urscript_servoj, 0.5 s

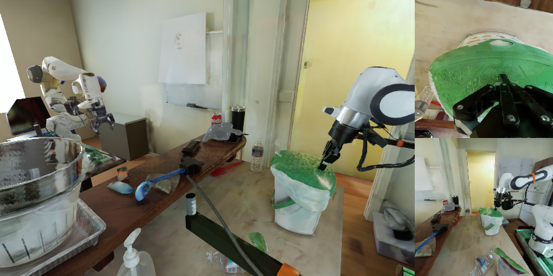R joints 16 -46 -42 -148 -22 123 -26, 376 -175 237, 26 9 -96, -28 96 1, 0. Camera 259 590 580, 61 -72 -34, -76 -65 0
servoj([0.2747, -0.7944, -0.7277, -2.5881, -0.3915, 2.1518, -0.4547])
rq_move(255)

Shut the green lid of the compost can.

servoj([0.2056, -0.9416, -0.6752, -2.5683, -0.3816, 2.0259, -0.4843])
rq_move(104)
